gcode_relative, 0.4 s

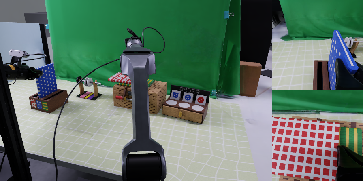R 554 -111 136, 53 2 -84, 4 -100 0, 0. L 350 309 183, 95 -7 -31, -7 -100 -1, 12. Camera -370 -413 490, 87 31 -39, 34 -94 0

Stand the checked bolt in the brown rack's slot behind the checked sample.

T1 G91 G1 X0.5 Y0.0 Z-0.2
T2 G91 G1 X0.0 Y0.0 Z0.0 A0.0 B0.0 C0.0 S0.0
